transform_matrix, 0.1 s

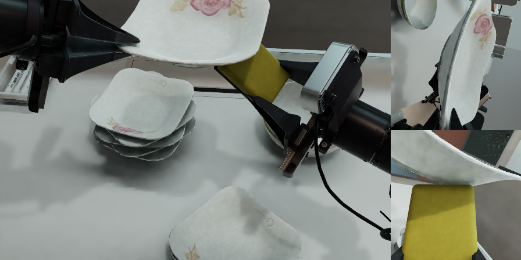R 378 -81 260, 51 85 8, 78 -50 38, 47. L 341 75 334, 35 -84 -41, 31 -31 90, 9. Camera -25 -28 609, 67 5 -74, 8 -100 0
right matrix: -0.367 0.776 0.514 0.378 0.136 -0.502 0.854 -0.081 0.920 0.383 0.079 0.260; gripper: 0.047
left matrix: 0.884 0.307 0.351 0.341 0.442 -0.308 -0.843 0.075 -0.150 0.901 -0.408 0.334; gripper: 0.009

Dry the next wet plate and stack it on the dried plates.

right matrix: -0.412 0.698 0.586 0.374 0.086 -0.610 0.788 -0.055 0.907 0.375 0.191 0.257; gripper: 0.002
left matrix: 0.889 0.308 0.339 0.340 0.430 -0.307 -0.849 0.073 -0.158 0.901 -0.405 0.335; gripper: 0.000
